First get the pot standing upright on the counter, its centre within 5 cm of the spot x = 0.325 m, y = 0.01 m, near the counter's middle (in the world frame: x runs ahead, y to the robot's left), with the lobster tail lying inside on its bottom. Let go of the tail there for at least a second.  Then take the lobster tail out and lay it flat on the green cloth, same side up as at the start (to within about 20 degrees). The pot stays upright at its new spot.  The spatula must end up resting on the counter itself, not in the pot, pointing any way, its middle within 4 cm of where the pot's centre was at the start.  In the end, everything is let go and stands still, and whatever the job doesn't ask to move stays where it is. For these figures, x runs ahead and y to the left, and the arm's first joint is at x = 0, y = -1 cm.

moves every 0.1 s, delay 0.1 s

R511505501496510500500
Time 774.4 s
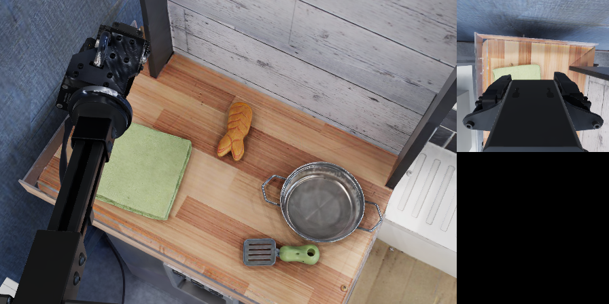C568 R466660329477595521458510410050

R520507502493518500500
R535514505489530499500
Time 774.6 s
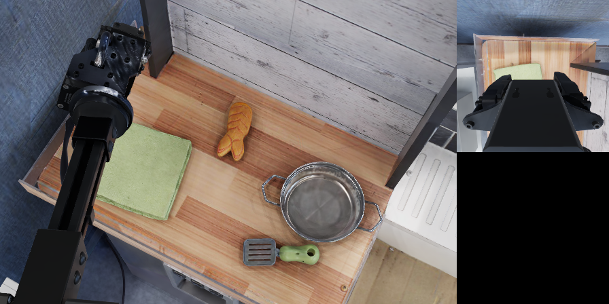C568 R468661329479596519450506413050

R545518507486539499500
R548519508487542498500
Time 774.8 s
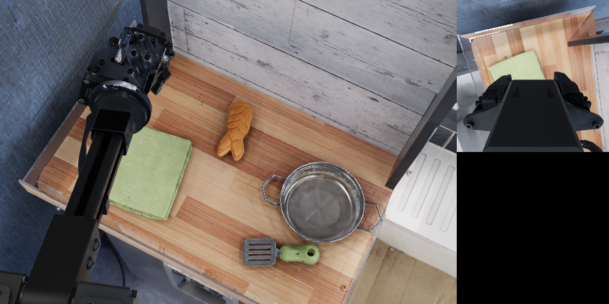C568 R475665330484597516430500429050

R548521507488542497500
R543520506489538496500
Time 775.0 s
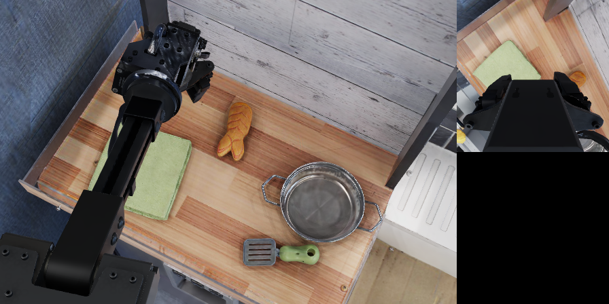C568 R485669331490599511410496456050

R541519505491536496500
R533519504493529496500
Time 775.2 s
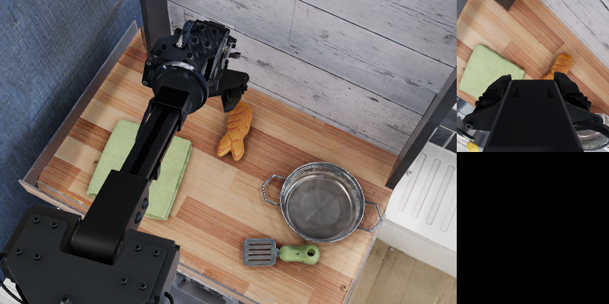C568 R493673332495600506401496484050

R527518504495522496500
R516515502497513498500
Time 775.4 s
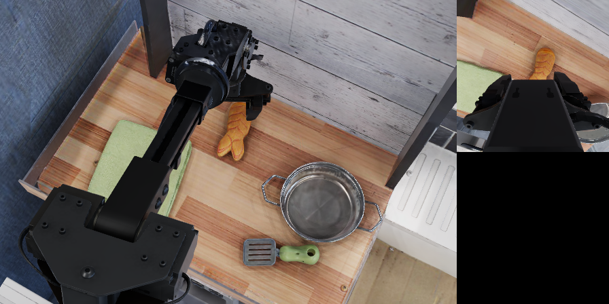C568 R500677333499600502400499505050

R509512502499505499500
R504506501
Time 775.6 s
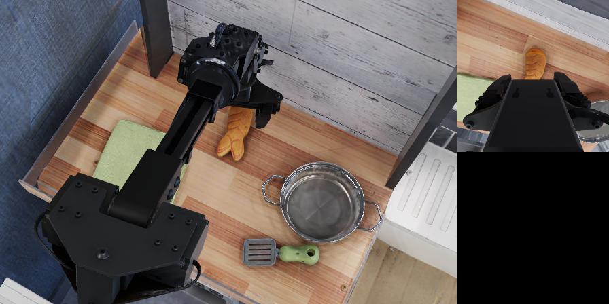C568 R502681333499600499401500513050

R502500502
R502498502
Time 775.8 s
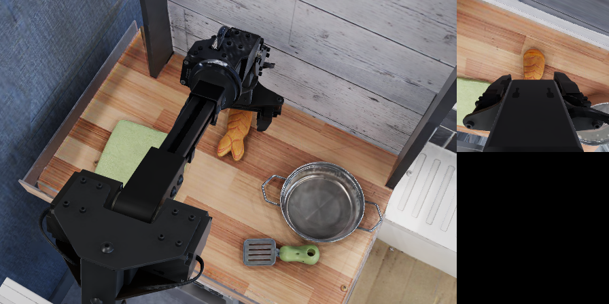C568 R502682333499600498401500514050

R502498502
R502497502
R502497502
R502497502
R502498502
R502498502
R502497502
R502497502
R502498502
R502497502
R502506502
R502516502
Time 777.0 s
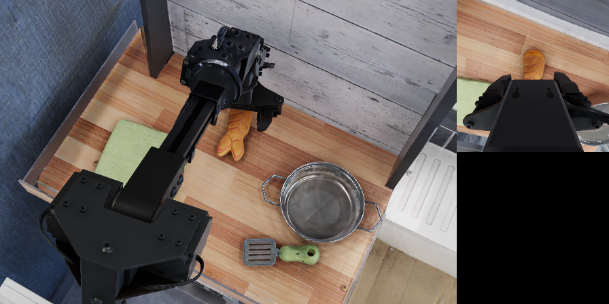C568 R503682333500600499401500514050

R502520500
R501520499
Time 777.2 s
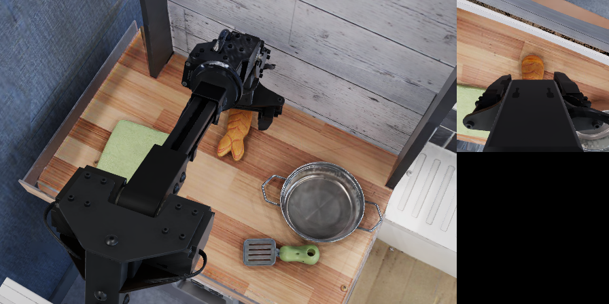C568 R503685334500600501401500514050

R501516498499500500500
R501512498
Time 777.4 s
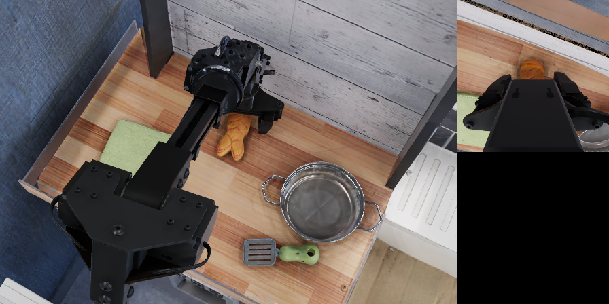C568 R503689334501600501401500514050

R501506499499500500460
R500502498499500500460
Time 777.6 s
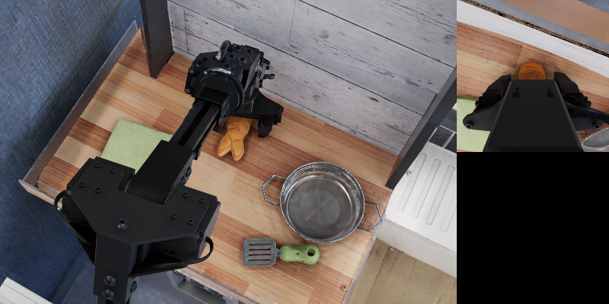C568 R503691334500600500401500515043

R501501498500499500475
R501500499500499500491
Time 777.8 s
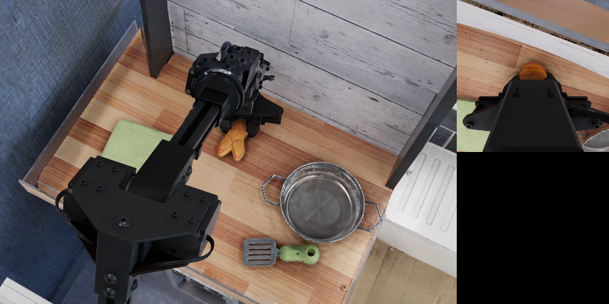C568 R503692334500600500401500515020

R501499499500499500491
R500499499500499500491
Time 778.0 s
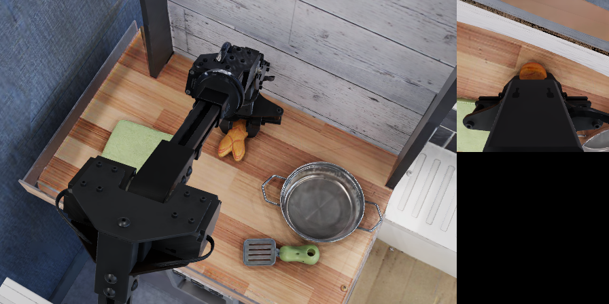C568 R503692334500600500401500515020

R501487502
R503474504
R511468495500507500490
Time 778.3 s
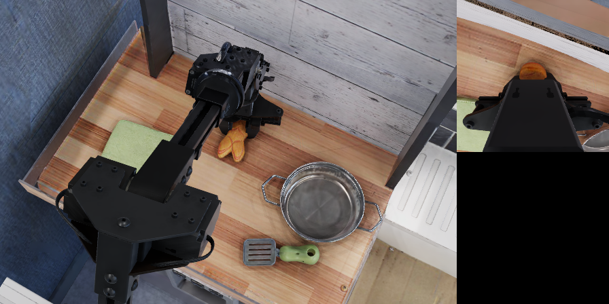C568 R503691333500600498401500515020

R521464487502514499490
R534475472502524499490
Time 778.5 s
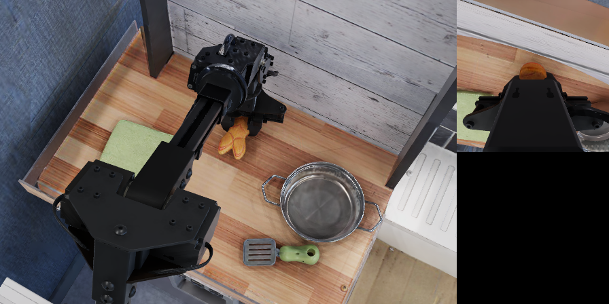C568 R505686333499600498402500522020

R543488461501533499490
R542496457499532500490
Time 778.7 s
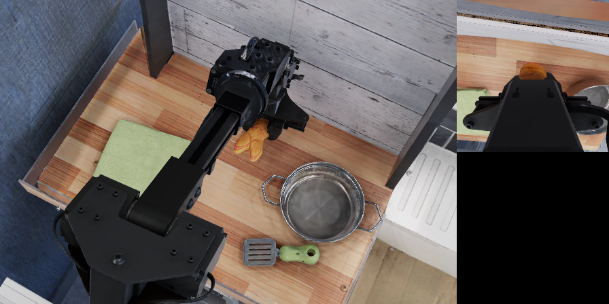C568 R512681327499600499409500541020

R540496461500529499490
R532496468501523499490
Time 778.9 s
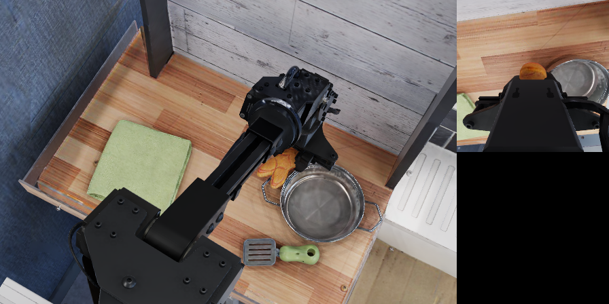C568 R520682318499600498421500562020

R525499470500519500490
R516501479500512499490
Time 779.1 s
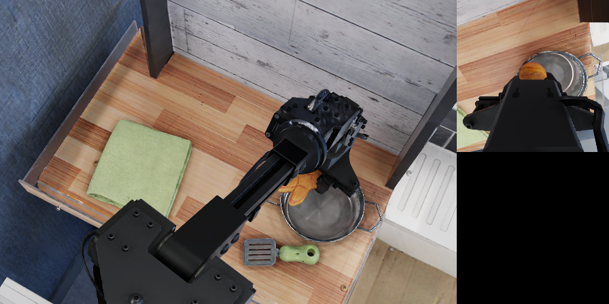C568 R526682312499600498432501573020

R510503487501507499490
R504501494501503500490
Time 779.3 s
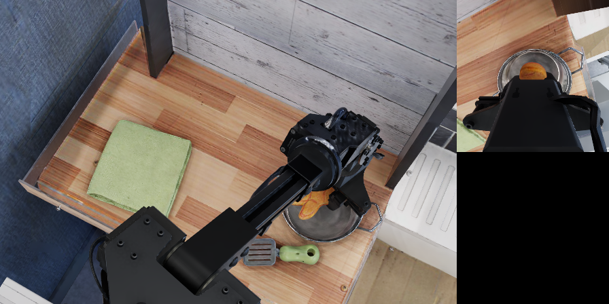C568 R529683309499600498438501579020

R501499497
R500498499
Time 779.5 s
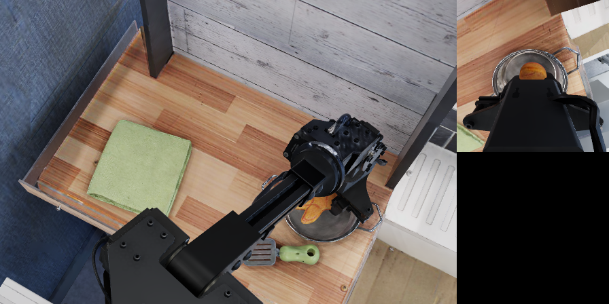C568 R530683308499600498440501580020

R500497499
R500498499
R500498499
R500497500
R500497500
R500497500
R501497500
R500498499
R500497500
R500497500
R500506499
R500513500
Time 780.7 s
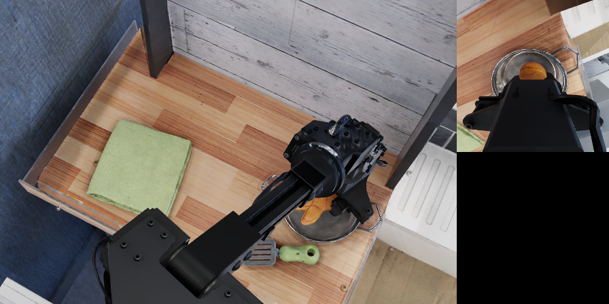C568 R530683308499600498440501580020

R500517499
R500518498
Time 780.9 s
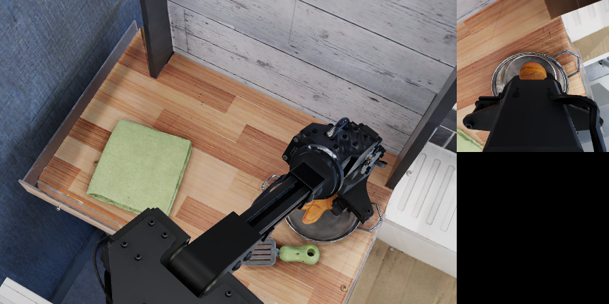C568 R530685308501600500440500580020

R496515500499498501490
R494511503499497500490
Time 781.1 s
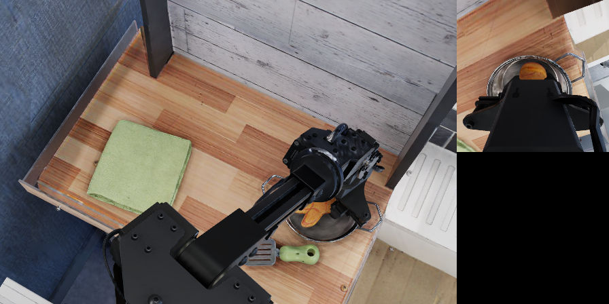C568 R530688308501600500440501580020

R496505503500498500519
R498502500499499501519
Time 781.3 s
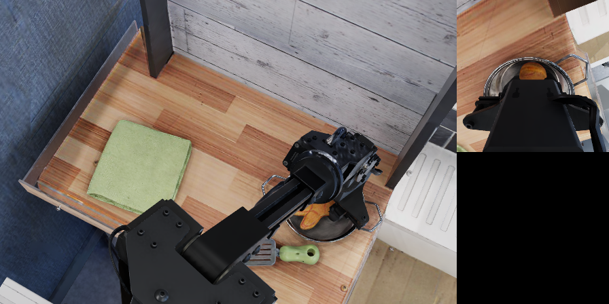C568 R530690308501600500440500580022

R498500500500498500512
R497500501
